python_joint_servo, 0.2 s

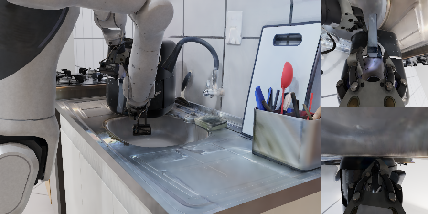R joints 3 -103 -55 -70 -157 -5 15, 398 214 13, 27 76 -60, -94 33 0, 0. L joints 122 73 -113 -125 47 -33 -26, 359 236 164, 26 24 -93, -63 77 2, 52. Camera -90 -913 320, 46 86 -22, 88 -47 0
right.servo_j([0.059, -1.789, -0.963, -1.223, -2.739, -0.085, 0.255])
right.gripper.move(0.000)
left.servo_j([2.126, 1.266, -1.978, -2.185, 0.821, -0.574, -0.457])
left.gripper.move(0.052)

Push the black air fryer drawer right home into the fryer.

right.servo_j([0.066, -1.783, -0.959, -1.234, -2.739, -0.091, 0.268])
left.servo_j([2.001, 1.238, -2.006, -2.259, 0.788, -0.623, -0.436])
left.gripper.move(0.051)
